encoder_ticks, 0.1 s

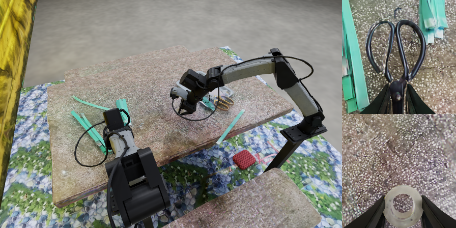R joints 60 137 114 -36 1 2, 292 109 52, 27 44 -86, 85 -52 0, 41. L joints 4 50 17 -17 -1 0, 240 420 50, 63 7 -78, 9 -100 -2, 20. Camera -291 385 715, 64 -25 -73, -36 -93 0
2734,3609,3341,1644,2057,2066,41,2095,2620,2237,1851,2034,2044,20

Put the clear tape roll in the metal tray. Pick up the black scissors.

2640,3544,3262,1682,2074,2086,28,2022,2609,2334,1805,2047,2049,4
